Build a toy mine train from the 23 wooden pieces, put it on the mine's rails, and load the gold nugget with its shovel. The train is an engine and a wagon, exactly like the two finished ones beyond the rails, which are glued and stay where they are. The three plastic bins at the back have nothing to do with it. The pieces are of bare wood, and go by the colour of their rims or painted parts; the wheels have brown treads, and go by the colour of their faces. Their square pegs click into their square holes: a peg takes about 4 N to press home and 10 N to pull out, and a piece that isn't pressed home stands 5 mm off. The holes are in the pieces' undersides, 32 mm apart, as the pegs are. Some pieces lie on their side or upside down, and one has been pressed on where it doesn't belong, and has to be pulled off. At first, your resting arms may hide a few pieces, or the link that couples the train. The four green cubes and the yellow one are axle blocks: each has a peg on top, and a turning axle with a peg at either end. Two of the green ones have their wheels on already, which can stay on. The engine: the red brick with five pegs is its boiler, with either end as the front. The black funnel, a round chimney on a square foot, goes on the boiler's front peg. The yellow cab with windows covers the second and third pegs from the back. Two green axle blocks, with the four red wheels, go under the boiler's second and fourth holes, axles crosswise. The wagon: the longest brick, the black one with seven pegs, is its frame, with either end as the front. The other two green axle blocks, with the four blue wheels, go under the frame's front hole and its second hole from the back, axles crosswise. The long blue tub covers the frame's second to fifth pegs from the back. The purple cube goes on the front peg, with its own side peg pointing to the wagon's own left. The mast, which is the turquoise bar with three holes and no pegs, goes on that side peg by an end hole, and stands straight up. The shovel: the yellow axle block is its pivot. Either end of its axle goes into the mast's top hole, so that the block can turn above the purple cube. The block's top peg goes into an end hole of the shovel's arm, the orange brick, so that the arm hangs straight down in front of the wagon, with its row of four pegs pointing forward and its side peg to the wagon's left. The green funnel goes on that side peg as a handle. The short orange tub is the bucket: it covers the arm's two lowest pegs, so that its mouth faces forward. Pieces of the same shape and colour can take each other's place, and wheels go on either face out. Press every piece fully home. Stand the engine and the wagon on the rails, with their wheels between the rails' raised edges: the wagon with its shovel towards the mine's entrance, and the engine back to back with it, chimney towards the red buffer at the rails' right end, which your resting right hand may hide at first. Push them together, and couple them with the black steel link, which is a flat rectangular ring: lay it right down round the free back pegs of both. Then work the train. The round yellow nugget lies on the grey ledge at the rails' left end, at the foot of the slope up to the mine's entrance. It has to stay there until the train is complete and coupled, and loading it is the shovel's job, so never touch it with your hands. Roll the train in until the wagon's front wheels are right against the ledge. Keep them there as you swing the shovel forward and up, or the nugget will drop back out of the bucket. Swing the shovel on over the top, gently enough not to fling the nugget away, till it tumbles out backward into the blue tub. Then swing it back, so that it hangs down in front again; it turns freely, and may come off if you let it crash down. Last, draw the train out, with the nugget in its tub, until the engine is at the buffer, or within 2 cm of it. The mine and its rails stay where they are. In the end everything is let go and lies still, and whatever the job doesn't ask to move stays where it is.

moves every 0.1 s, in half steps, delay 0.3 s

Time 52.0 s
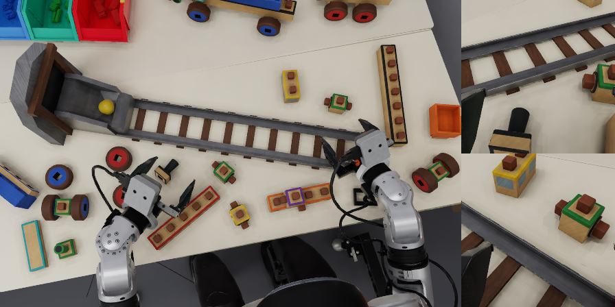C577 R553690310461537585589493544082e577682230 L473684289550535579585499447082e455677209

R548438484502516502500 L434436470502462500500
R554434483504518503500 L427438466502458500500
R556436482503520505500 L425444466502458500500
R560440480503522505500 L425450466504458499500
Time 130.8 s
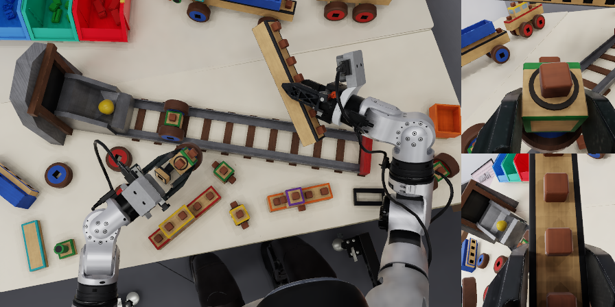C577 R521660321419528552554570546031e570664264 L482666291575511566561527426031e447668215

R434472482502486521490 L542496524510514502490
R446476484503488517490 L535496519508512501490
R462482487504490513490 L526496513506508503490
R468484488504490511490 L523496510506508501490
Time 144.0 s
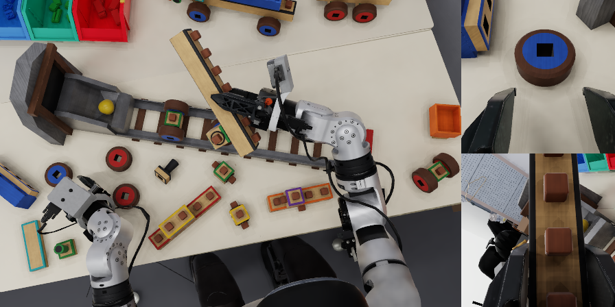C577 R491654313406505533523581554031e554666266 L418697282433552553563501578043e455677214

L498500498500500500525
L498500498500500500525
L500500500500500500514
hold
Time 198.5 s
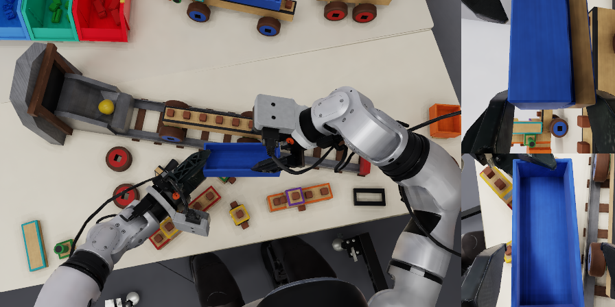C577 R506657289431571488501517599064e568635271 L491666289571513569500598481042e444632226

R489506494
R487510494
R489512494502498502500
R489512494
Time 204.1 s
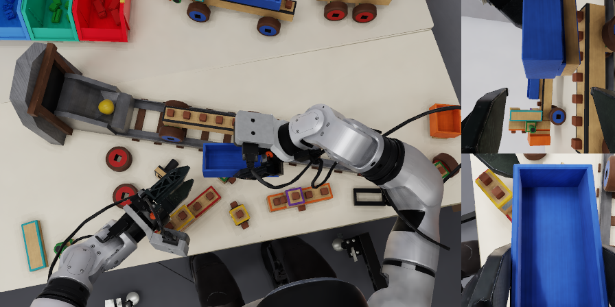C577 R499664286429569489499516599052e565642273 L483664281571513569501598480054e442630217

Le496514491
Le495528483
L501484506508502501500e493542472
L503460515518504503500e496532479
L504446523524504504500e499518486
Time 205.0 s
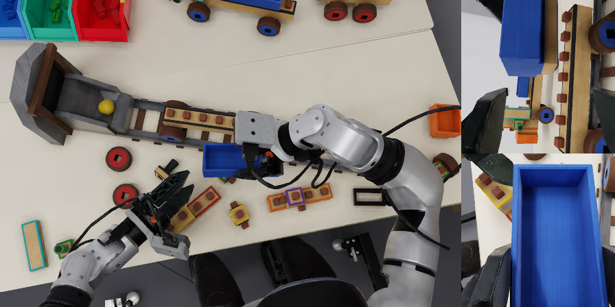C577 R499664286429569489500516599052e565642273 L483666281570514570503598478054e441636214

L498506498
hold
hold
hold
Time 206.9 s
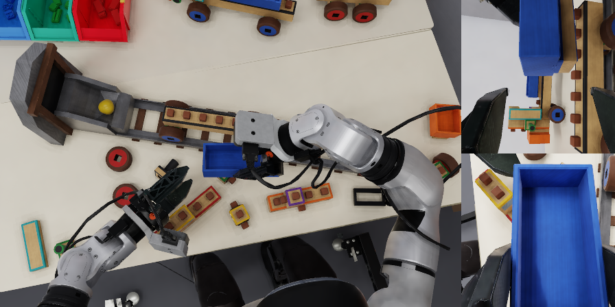C577 R499664286429569489500516599052e565642273 L482663282570514570500598480054e441634213

L489404518491492484500
L486460520491490484500
L487506516494492487500
L485538514496492491500
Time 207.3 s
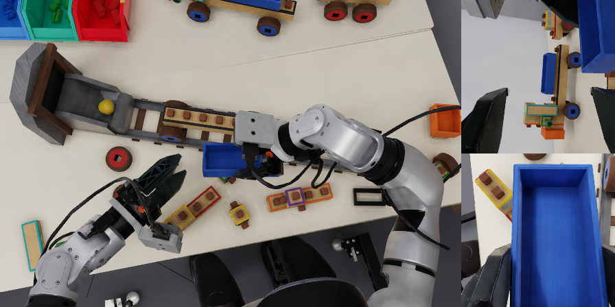C577 R499664286429569489500516599052e565642273 L481648283569515571502597477054e442627211

L486542512495494495500
L488530508496494497500
L489524506
L491522504
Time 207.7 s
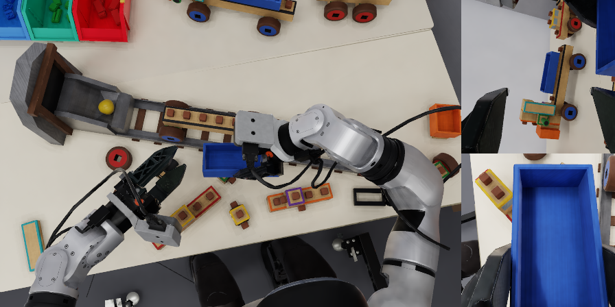C577 R499664286429569489500516599052e565642273 L480648285568513572511596473054e442629212

L493520505
L491520504498498500500
L491518504
L493518503e501498508
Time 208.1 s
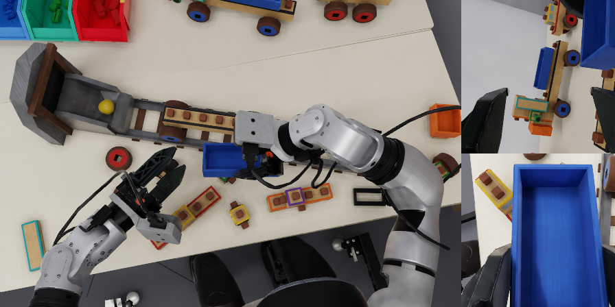C577 R499664286429569489500516599052e565642273 L480652286567513573513595472054e441632213

L495516503498498500500e501494508
L494518501
L489528496492494499500
L490512498
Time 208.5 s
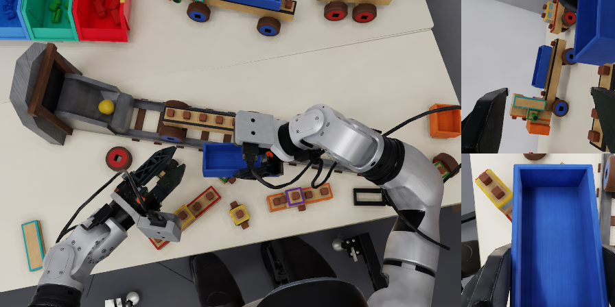C577 R499664286429569489500516599052e565642273 L480653287567511573513596473054e441633214

L494504501
L496500501
L496500501
hold
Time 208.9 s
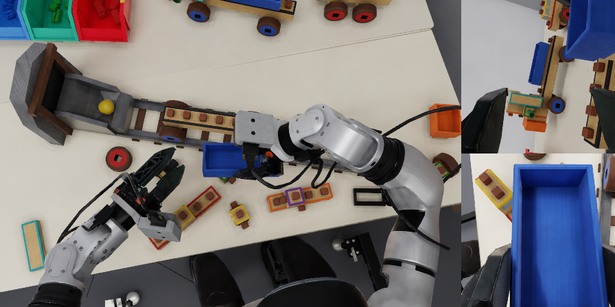C577 R499664286429569489500516599052e565642273 L479656287566513574514595472054e441633214

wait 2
Le499516494
hold
L501484504
L507476505508504501500
hold
L501510496
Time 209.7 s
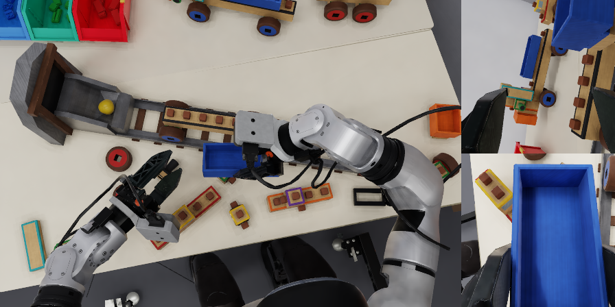C577 R499664286429569489500516599052e565642273 L477658287564514575515594470054e441634214

L498504498
hold
hold
hold
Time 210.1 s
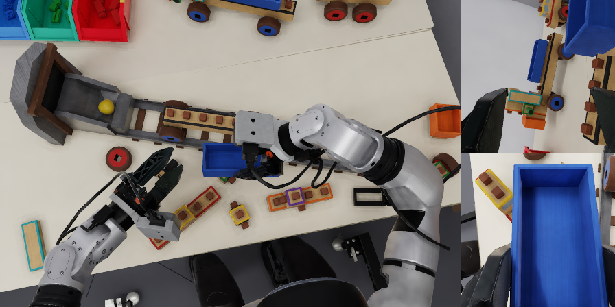C577 R499664286429569489500516599052e565642273 L478656287565514575513595471054e441634214

hold
hold
R494504521504504499490
R488508543508508499490
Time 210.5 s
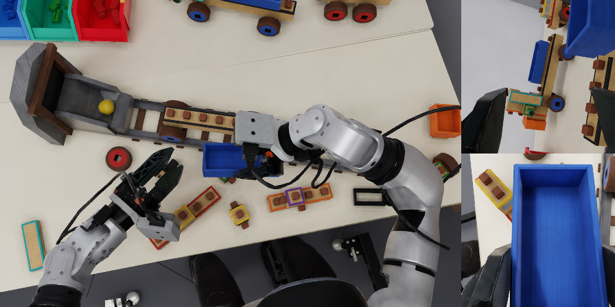C577 R499664286429569489500516599052e564642273 L478656287565513574514595471054e441634214

R482508568513512498490
R477508579514514499490
R484506568513512498490
R487516559510510500490
R491520549510508500490
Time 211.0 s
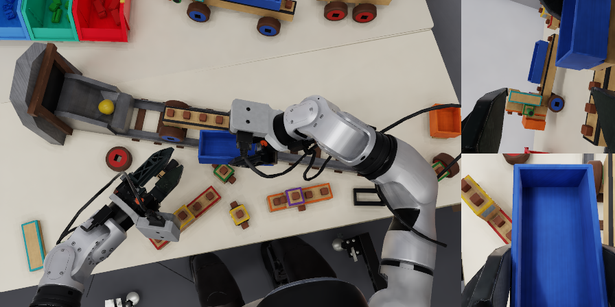C577 R497665294429570495504511599052e562641273 L478656287565513574514595471054e441634214

R488522545510506500490
R491518539509506497490
R493512527506504499490
R494510519
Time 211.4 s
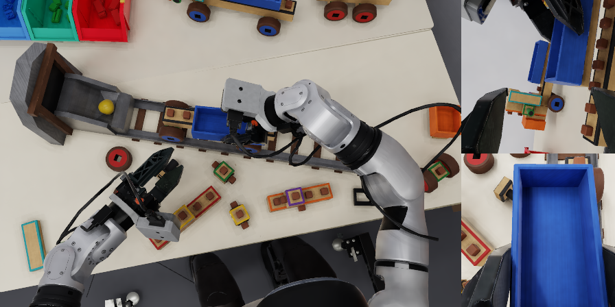C577 R494667304429570504511506599052e557641274 L478656287565513574514595471054e441634214

R496512513504500499490
R496516511
R496516511504502499490
R496514511
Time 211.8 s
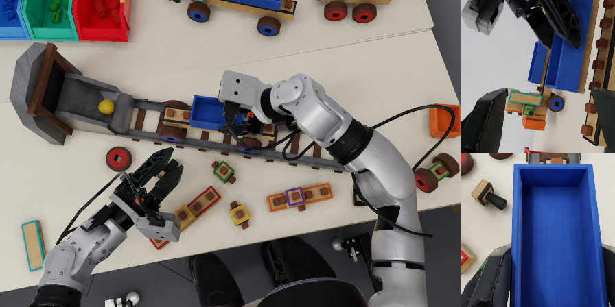C577 R493670309429570508514503599052e554641274 L478656287565513574514595471054e441634214

R496516509
R496514509
R499510504
R500506500
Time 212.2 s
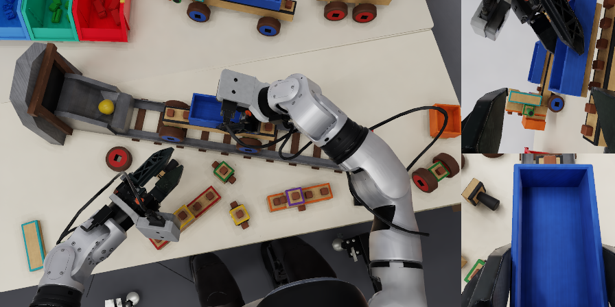C577 R493672310429570510515502599052e553642274 L478656287565513574514595471054e441634214

hold
hold
hold
hold
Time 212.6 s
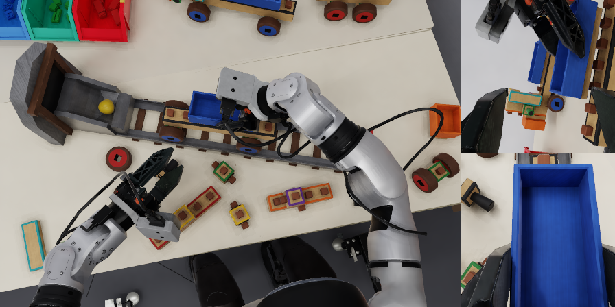C577 R493673312429570510515501599052e552643274 L478656287565513574514595471054e441634214

hold
hold
hold
Le500506498
hold
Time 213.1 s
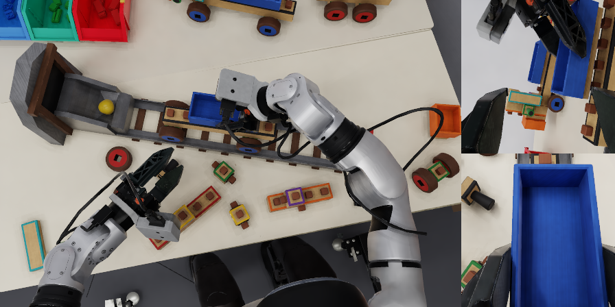C577 R493673311429570510515501599052e552643274 L478656287565513574514595471054e441634214

L502494502
L502492502
hold
L500504500
hold
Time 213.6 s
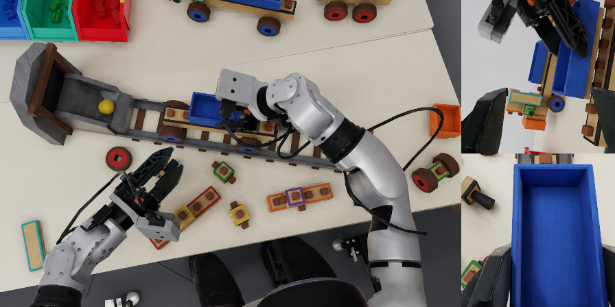C577 R493673311429570510515501599052e552643274 L478656287565513575514595471054e441635214

hold
hold
hold
hold
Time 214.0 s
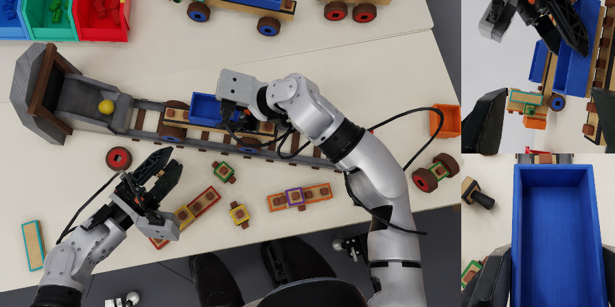C577 R493673311429570510515501599052e552643274 L478656287565513575514595471054e441635214

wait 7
Le500500500
L500498502e500498500
L499494504502498500500e500496500
L497494506e500494500
L495492507500494500500e500490500
L495486507502492500500e500486498
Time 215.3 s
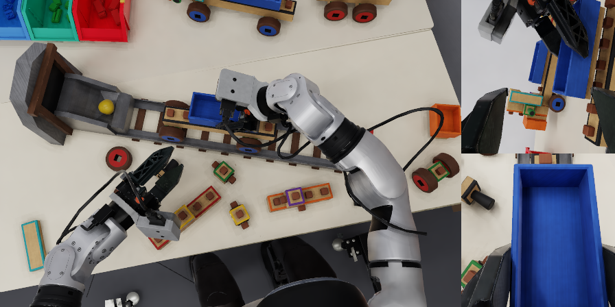C577 R493673311429570510515501599052e552643274 L478656287565513575514595472054e441635214

L490484508500490500500e501484496
L490480510502490498500e500484498
L488476512502488498500e503484496
L484480511502486500500e503482494
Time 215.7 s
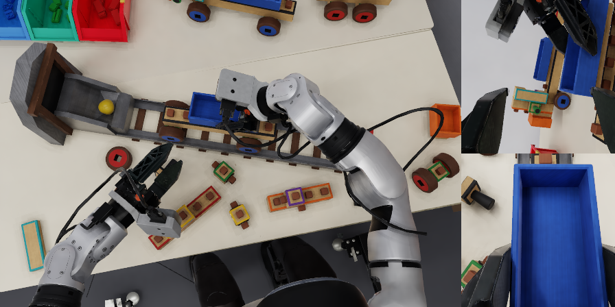C577 R493673311429570510515501599052e552643274 L478654288563513576513595473054e441633214

L477480512500482498500e501482492
L474474511503480496500e502482490
L470472511503478496500e502482486
L466468510505476497500e503484484
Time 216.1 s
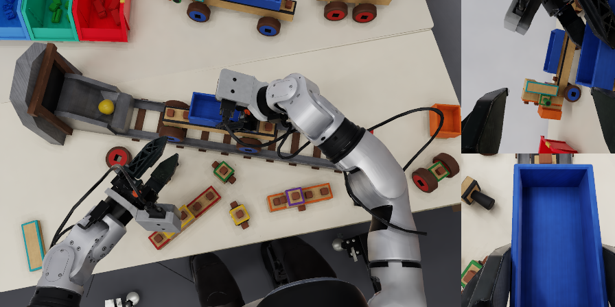C577 R493673311429570510515501599052e552643274 L476649290558511580514596477054e442630213

L460466509505474495500e504488480
L452470506506472491500e502492476
L445480500502468488500e503498474
L437490499499466486500e501502472
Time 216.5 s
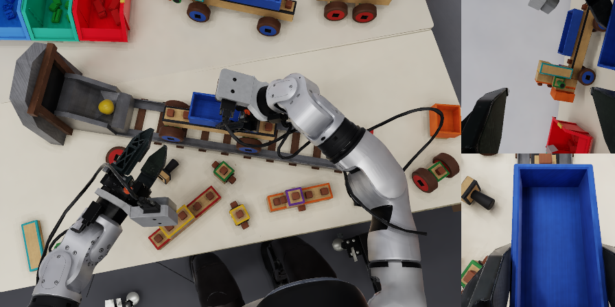C577 R493673311429570510515501599052e552643274 L472643292549508587518597482054e442627211

L434498494497464481500e501508470
L432504492498464479500e501512472
L433506490498464475500e501516472
L435512488497466473500e501520474
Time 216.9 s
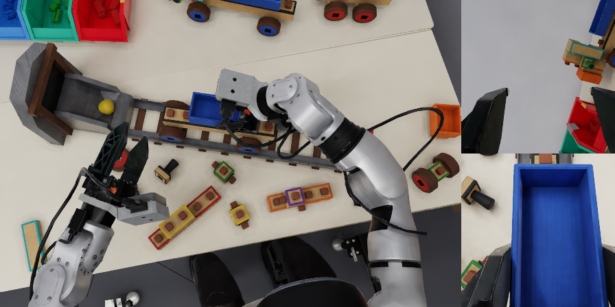C577 R493673311429570510515501599052e552643274 L465635292534499594525597492054e443626206

L439514487497468469500e498524475
L444522486496470467500e498528477
L452530487497474463500e497532481
L461536489495478460500e496536487
